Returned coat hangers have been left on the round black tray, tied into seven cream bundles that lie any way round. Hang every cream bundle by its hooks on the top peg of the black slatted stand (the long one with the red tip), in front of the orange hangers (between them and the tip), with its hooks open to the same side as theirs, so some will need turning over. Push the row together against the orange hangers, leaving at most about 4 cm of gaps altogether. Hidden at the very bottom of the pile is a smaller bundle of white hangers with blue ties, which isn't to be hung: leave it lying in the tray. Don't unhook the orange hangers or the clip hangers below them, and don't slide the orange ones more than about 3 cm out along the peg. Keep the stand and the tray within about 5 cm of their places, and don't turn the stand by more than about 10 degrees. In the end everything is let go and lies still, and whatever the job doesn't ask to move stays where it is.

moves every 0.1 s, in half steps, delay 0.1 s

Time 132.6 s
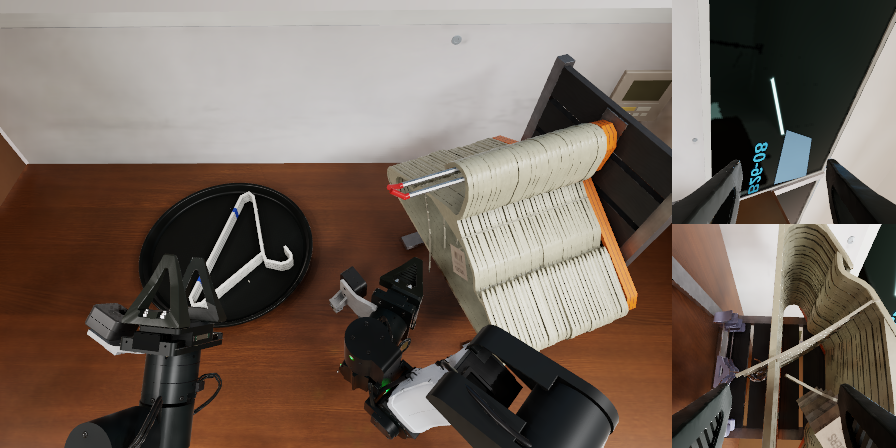C553 R531653342551500586498400502066 L456603317509451587477415454051

hold
hold
hold
hold
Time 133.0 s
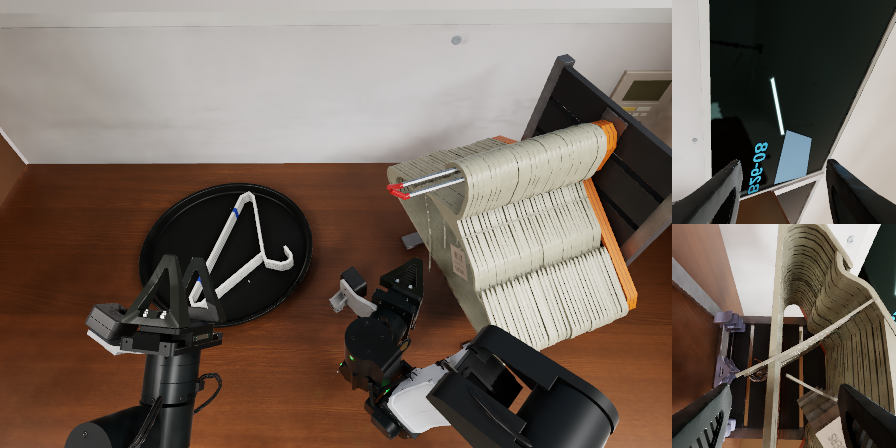C553 R531653342551500586498400501066 L456603317509451587477415454051

hold
hold
hold
hold
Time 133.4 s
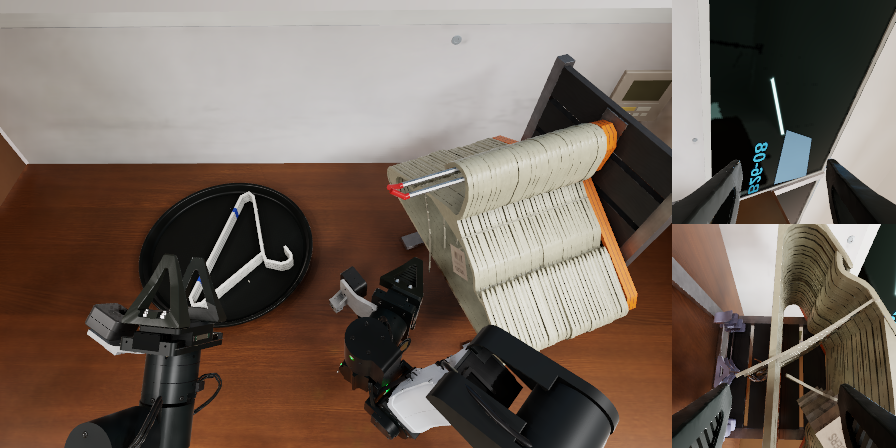C553 R531653342551500586498400501066 L456603317509451587477415454051

hold
hold
hold
hold
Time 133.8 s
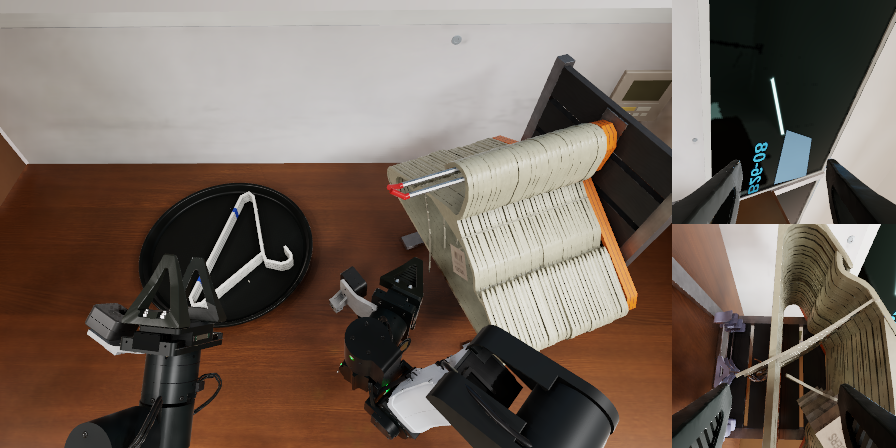C553 R531653342551500586498400501066 L456603317509451587477415454051

done
